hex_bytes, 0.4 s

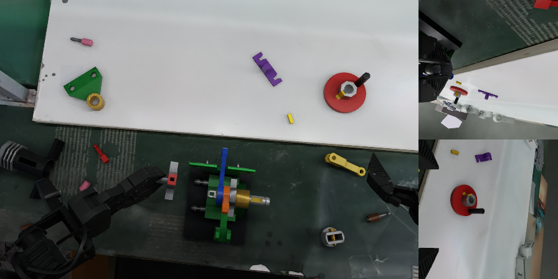R 358 777 133, -16 60 78, 98 0 20, 108. L -105 817 79, 75 43 50, 18 -86 47, 18. Camera 893, 0 98 19, 100 0 0

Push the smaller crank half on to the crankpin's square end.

8008008008008008000006DF76E8E179C7D3717FFF
